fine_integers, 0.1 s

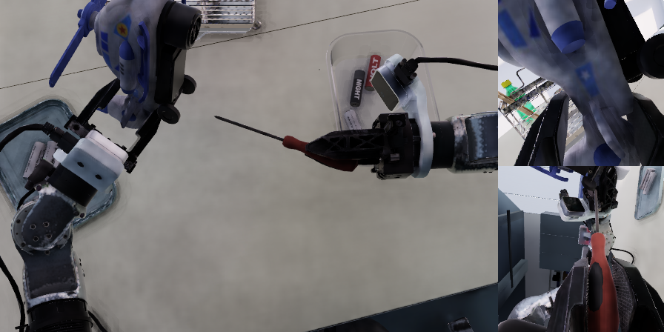R 278 -63 151, 19 98 -3, 14 -5 -99, 18. L 383 95 147, 65 -74 16, -62 -65 -45, 40. Camera 87 50 700, 33 -7 -94, -22 -98 0
27810,-6302,15089,-16026,320,-2658,1770,38272,9533,14651,14742,-11412,21610,4022

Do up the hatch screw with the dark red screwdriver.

26092,-7201,14025,-16947,-1021,-4199,0,38099,9286,14533,15004,-12104,21725,0
